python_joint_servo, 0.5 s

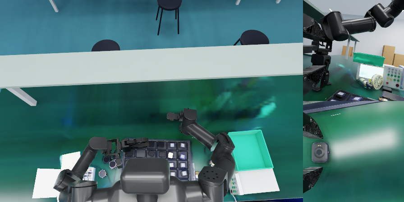R joints -40 -35 66 -76 16 47 59, 438 -270 18, 0 -1 -100, 97 -23 0, 56. L joints -13 35 -35 -78 -75 -61 28, 301 -4 209, 9 -100 0, -17 -1 -99, 51. Camera 30 -19 1410, 42 -2 -91, -7 -100 -1
right.servo_j([-0.702, -0.610, 1.147, -1.319, 0.274, 0.820, 1.025])
right.gripper.move(0.056)
left.servo_j([-0.219, 0.608, -0.618, -1.368, -1.315, -1.066, 0.493])
left.gripper.move(0.051)

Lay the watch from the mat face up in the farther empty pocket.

right.servo_j([-0.696, -0.587, 1.145, -1.265, 0.268, 0.790, 1.003])
right.gripper.move(0.057)
left.gripper.move(0.053)
